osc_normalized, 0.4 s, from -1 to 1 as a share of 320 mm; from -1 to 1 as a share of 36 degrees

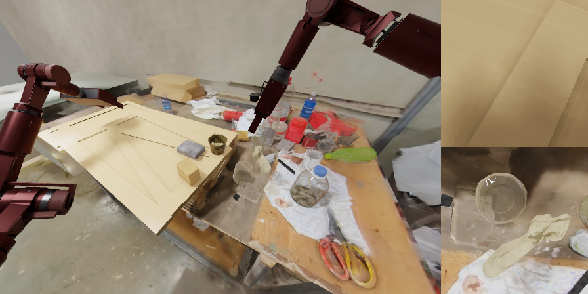R 651 -121 282, 10 26 -96, 92 -39 0, 92. L 906 551 222, 74 -4 -67, -6 -100 0, 91. Base. Camera 220 1 529, 77 0 -64, 0 -100 0

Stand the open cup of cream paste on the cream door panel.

[-0.003, -0.046, 0.004, 0.005, -0.004, 0.001, -1.00, 0.000, 0.000, 0.000, 0.000, 0.000, 0.000, -1.00, 0.000, 0.000, -0.003]
